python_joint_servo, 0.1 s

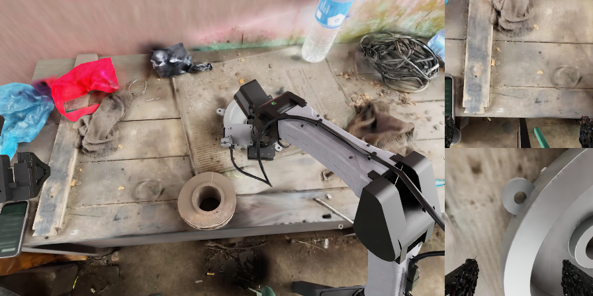R joints 28 124 100 -56 6 -57, 411 -103 50, 20 0 -98, 98 -9 20, 63. L joints 11 77 98 -84 5 10, 274 352 296, 45 0 -90, 1 -100 0, 94. Camera 109 17 704, 42 -3 -91, -7 -100 0
right.servo_j([0.497, 2.168, 1.748, -0.969, 0.098, -1.000])
right.gripper.move(0.063)
left.servo_j([0.198, 1.347, 1.712, -1.475, 0.093, 0.170])
left.gripper.move(0.094)

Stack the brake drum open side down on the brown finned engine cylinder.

right.servo_j([0.497, 2.180, 1.748, -0.968, 0.099, -1.001])
right.gripper.move(0.062)
